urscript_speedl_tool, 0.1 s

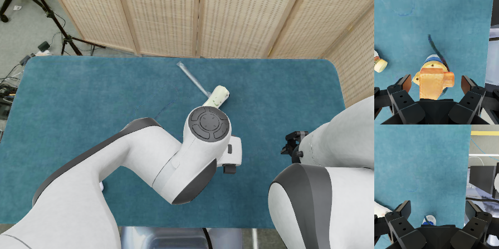R 239 538 95, 2 100 1, -1 1 -100, 85. L 37 671 138, 0 100 -1, -7 -1 -100, 79. Camera 855, 0 93 37, 100 0 0

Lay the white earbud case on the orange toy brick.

speedl(in_tool([0.000, 0.000, 0.000, 0.00, 0.00, 0.00]), a=5) # right
rq_move(0) # right
speedl(in_tool([-0.023, 0.005, -0.156, 0.00, 0.00, 0.00]), a=5) # left
rq_move(1) # left
